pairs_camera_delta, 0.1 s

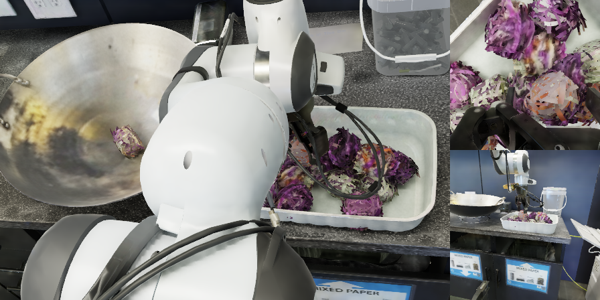R 139 -5 966, 23 60 76, -54 -57 62, 78. Camera 873, -21 -59 -78

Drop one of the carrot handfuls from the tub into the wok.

position x=+10 y=+6 z=+26 rotation rx=+1.8 ry=+1.0 rz=-0.5
